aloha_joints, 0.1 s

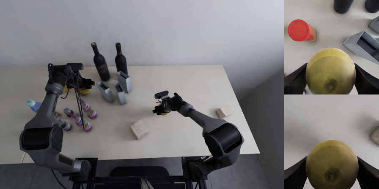R joints 27 101 -57 -4 37 12, 323 -145 79, 25 8 -97, 32 -95 1, 71. L joints 3 101 -90 -1 67 6, 405 319 220, 30 -1 -95, -3 -100 -1, 71. Camera -3 9 861, 48 -3 -88, -1 -100 2
[0.059, 1.760, -1.565, -0.025, 1.175, 0.100, 0.71, 0.479, 1.770, -1.002, -0.067, 0.644, 0.203, 0.71]

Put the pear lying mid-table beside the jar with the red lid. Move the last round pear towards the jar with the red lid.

[0.259, 1.844, -1.601, -0.069, 1.145, 0.282, 0.66, 0.587, 1.937, -1.211, -0.026, 0.614, 0.081, 0.65]
